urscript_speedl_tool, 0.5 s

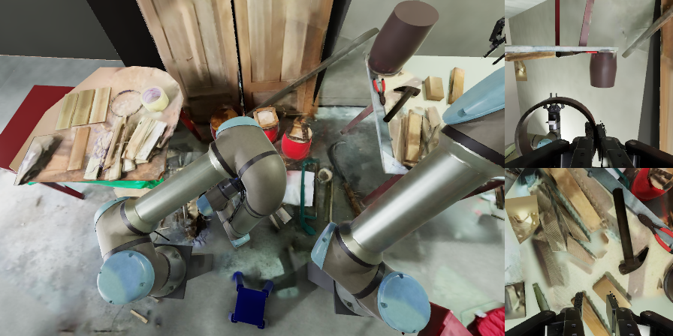R 741 470 566, 9 99 6, -56 0 83, 28. L 41 680 331, 80 -20 57, -58 0 81, 7. Camera 1292, -3 92 39, 100 4 0

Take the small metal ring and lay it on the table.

speedl(in_tool([0.000, 0.000, 0.000, 0.00, 0.00, 0.00]), a=5) # right
rq_move(174) # right
speedl(in_tool([-0.076, -0.044, 0.021, 0.04, -0.27, -0.01]), a=5) # left
rq_move(255) # left
